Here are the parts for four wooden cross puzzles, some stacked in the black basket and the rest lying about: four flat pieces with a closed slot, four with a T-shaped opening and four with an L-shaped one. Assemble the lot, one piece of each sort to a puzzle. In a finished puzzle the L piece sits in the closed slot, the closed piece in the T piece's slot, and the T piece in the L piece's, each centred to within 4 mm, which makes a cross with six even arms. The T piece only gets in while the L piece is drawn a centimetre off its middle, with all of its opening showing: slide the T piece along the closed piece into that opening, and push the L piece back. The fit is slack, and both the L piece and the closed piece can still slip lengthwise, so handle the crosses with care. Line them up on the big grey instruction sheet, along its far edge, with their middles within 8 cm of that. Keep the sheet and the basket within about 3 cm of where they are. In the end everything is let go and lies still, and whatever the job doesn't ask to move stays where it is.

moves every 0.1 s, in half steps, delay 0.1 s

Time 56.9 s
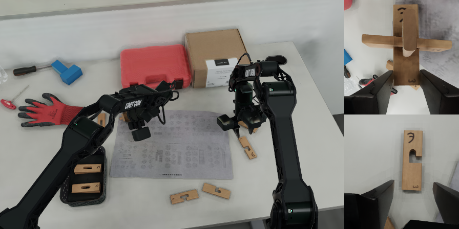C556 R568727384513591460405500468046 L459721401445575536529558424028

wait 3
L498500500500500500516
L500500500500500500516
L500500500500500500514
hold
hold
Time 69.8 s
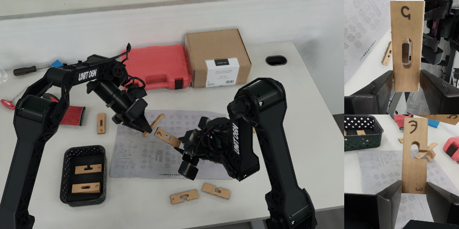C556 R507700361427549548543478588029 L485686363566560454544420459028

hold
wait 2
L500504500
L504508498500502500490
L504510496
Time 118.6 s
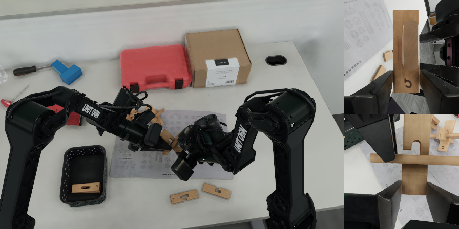C556 R509701355443571543560500580028 L499696353584551480544416469028

L509508493
L509508493
L509508495
L507506495
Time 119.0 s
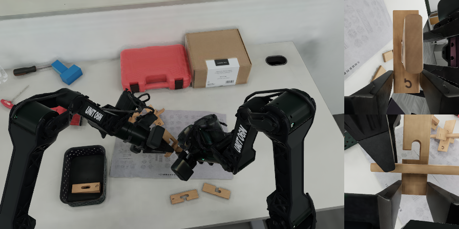C556 R509701355444571543560500580028 L501697352584551480544416469028

L506504497
L502502498
hold
hold
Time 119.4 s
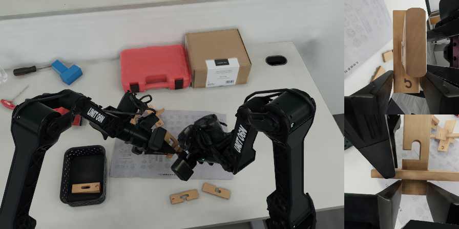C556 R509701355444571543560500580028 L502698351584551480544416469028

hold
L500500500500500500516
L500502498500500500516
L500500500502500500514
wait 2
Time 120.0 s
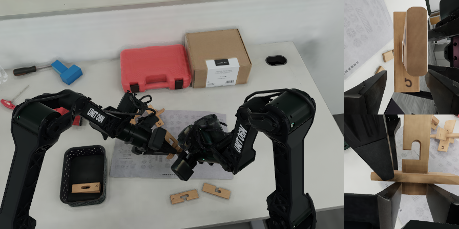C556 R509701355444571543560500580028 L502698351584551480544416469042

hold
hold
R511502507491496493490 L483490506
R525508515481494486490 L467478513
R532510523474492483490 L450472513504504504500
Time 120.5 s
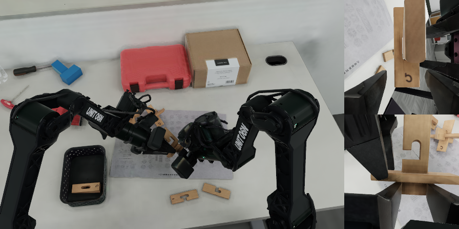C556 R509700357444571542560501580028 L502698352584551480544416469042

R538512524469492485490 L445474511507508509500
R538508526467492491490 L470498495512514519500
R542510524465494492490 L494524479516518526500
R540510526464494496490 L513536471519520528500
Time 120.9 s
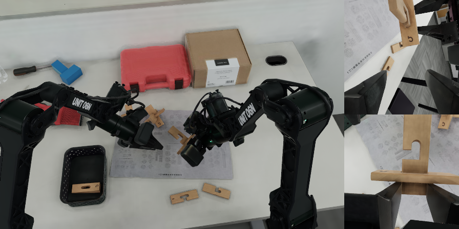C556 R518703361451585519556514582028 L492695352577560477549422461042

R540512526464494500490 L515538471520520526500
R540510526463496506490 L515540469520522526500
R540510526465498509490 L517540470520522524500
R538510526467502513490 L517542472522524524500
